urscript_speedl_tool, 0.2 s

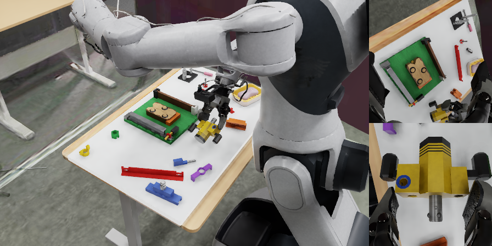R 96 802 958, -32 79 -53, -69 19 70, 86. L -236 570 1134, 14 72 68, 77 -51 38, 108. Camera 883, 0 64 77, 100 0 0

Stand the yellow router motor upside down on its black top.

speedl(in_tool([0.020, 0.003, -0.033, -0.14, -0.55, 0.49]), a=5) # right
rq_move(158) # right
speedl(in_tool([0.000, 0.000, 0.000, 0.00, 0.00, 0.00]), a=5) # left
rq_move(24) # left
